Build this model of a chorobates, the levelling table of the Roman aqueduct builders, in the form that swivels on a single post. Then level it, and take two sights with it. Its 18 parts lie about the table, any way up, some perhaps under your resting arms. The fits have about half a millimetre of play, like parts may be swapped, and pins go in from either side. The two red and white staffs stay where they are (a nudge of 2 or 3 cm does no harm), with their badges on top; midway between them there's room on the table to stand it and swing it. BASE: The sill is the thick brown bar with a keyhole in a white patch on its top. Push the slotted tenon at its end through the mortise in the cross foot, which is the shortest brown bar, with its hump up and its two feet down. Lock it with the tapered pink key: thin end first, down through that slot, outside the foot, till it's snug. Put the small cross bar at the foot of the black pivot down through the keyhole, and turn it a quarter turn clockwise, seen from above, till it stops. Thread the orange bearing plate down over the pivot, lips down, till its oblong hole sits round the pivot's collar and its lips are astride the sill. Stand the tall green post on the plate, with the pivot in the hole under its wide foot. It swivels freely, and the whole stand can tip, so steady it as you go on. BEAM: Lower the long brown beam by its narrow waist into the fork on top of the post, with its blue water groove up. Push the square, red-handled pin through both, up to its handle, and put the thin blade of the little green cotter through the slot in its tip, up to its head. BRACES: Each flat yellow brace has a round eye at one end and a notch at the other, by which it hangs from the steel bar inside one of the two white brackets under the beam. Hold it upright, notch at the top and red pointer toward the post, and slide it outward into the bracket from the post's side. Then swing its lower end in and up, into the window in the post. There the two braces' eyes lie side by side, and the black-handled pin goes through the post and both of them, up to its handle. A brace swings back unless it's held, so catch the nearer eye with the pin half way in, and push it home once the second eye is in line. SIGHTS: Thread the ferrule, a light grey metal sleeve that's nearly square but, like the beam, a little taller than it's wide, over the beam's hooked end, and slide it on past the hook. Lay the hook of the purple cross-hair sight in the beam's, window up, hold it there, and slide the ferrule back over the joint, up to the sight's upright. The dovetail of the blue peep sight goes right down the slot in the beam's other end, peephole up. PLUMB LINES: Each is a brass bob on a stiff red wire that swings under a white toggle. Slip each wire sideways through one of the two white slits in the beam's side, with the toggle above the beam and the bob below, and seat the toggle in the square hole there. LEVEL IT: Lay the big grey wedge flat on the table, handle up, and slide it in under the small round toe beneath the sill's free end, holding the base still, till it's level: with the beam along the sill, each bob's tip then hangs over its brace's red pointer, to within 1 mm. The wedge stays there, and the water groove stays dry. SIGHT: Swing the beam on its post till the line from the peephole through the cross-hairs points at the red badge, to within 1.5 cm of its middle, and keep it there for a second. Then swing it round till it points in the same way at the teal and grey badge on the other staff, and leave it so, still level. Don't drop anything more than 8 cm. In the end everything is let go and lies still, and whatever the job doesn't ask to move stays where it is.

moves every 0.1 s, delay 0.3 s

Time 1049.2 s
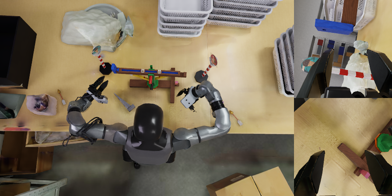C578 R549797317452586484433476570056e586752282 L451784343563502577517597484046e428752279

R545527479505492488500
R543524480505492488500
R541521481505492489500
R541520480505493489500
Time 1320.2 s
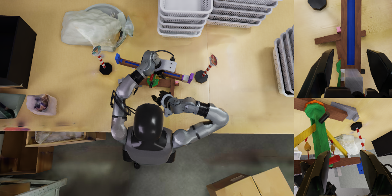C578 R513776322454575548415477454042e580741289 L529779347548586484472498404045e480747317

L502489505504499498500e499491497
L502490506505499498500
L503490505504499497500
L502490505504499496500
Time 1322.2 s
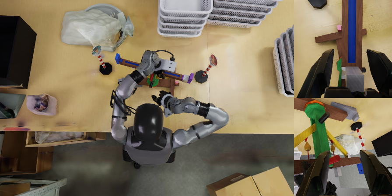C578 R513776322454575548415477454042e580741289 L528779348547587485472499404045e480746317

L503490505504499497495
L503490505504499497495
L502490504504499497495
L502490505503499497495
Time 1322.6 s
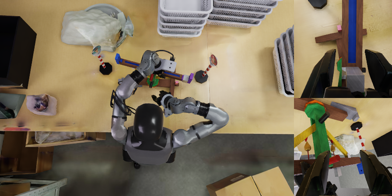C578 R513776322454575548415477454042e580741289 L528779348547587485472499404040e480746317

L502490504503499497495
L503489505503499497495
L502489505504499497495
L502490505504499497495
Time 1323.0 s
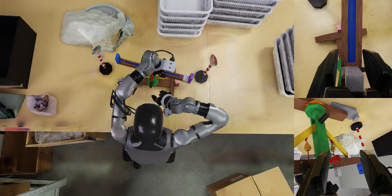C578 R513776322454575548415477454042e580741289 L528779348547587485472499404033e480746317

L502490505504499497495
L503490505503499497495
L503490504503499497495
L503490504503499497495
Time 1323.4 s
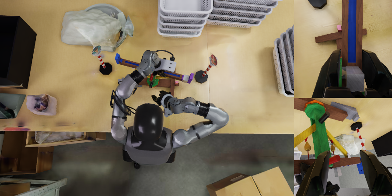C578 R513776322454575548415477454042e580741289 L528779348547587485472499404026e480746317

L503490504504499497495
L502489505504499497508
L502489504503499497500
L502489504503499497500
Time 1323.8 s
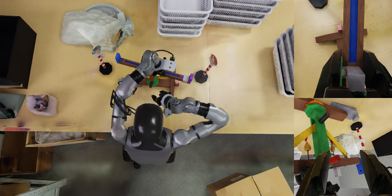C578 R513776322454575548415477454042e580741289 L528779348547587486472499404024e480746317

L503490504503499497500
L503490504503499497500
L503489504503499497500
L503490504503499497500
L503490504503499497500
L503490504503499497500
L503489504503499497500
L503490504503499497500
L503490504504499497500
L503489504504499497500
L503489506503495497500
L503489509503491497500
L504489512503487497500
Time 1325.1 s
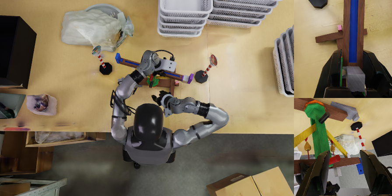C578 R513776322454575548415477454042e580741289 L528779348547587486473499404024e480746317

L504490512503486497500
L504490513503484497500
L503489514503483497500
L503490511503488497500
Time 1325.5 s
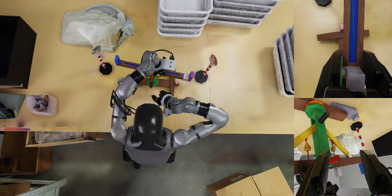C578 R513776322454575548415477454042e580741289 L528779349548587490481499402024e481746317

L502489512503488497500
L502489512504487497500
L501490513504485497500
L501490512503486497500
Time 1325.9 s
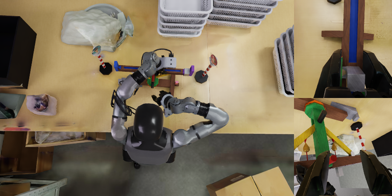C578 R513776322454575548415477454042e580741289 L529779352549587497496499400024e482745317

L501490509503491498500
L502489507503495498500
L502489506504498498500
L501490505504498498500
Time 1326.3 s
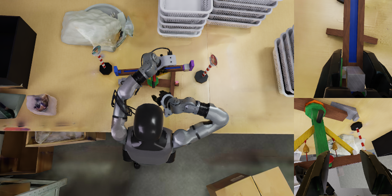C578 R513776322454575548415477454042e580741289 L529779354550587504510499401024e482745316

L501489505504499498500
L501489505504499498500
L501489506504499498500
L502489506504499498500
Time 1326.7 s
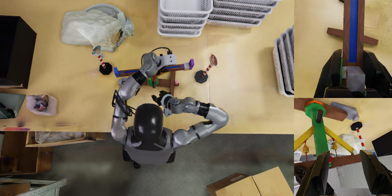C578 R513776322454575548415477454042e580741289 L529779355549587505513499401024e483745316

L502489506504499498500
L502489505504499498500
L502489504504499498500
L502490505504499498500
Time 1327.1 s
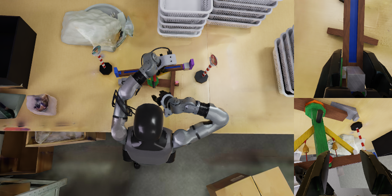C578 R513776322454575548415477454042e580741289 L529779355549587505513499401024e483745316

L501489505504499498500
L501489505504499498500
L501489504504499498500
L501489505504499498514
L501489505504499498514
L502489505504499498509
L502489505504499498500
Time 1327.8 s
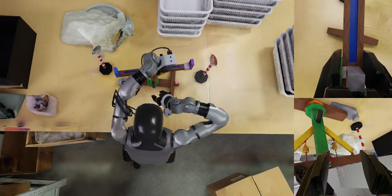C578 R513776322454575548415477454042e580741289 L529779355549587505513499401026e483745316

L502489505504499498500
L502489505504499497500
L501489506504499497500
L501489505504499498500
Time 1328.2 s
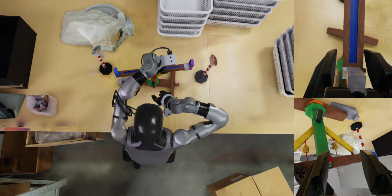C578 R513776322454575548415477454042e580741289 L529779355549587505513499401038e483745316

L501490505503499498500
L501490505504499498500
L501489506504499498500
L501489505504499498500
L501490505504499498500
